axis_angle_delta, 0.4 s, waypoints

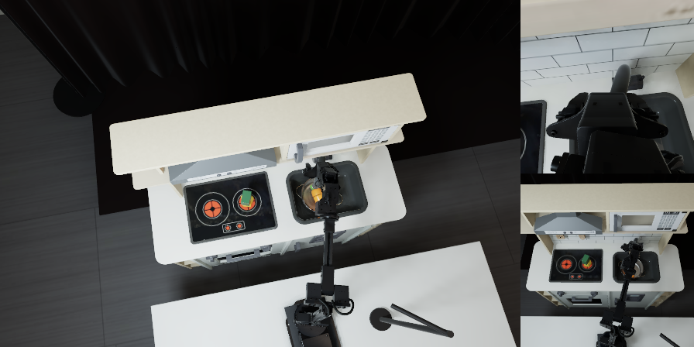R 408 -121 188, 62 -7 -78, -17 -98 -5, 47. Camera 109 130 1308, 28 -7 -96, -25 -97 0

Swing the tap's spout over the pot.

position: -1.1 -3.4 3.0; rotation: 0.70 -0.07 -0.71 13.5; gripper: 4.7
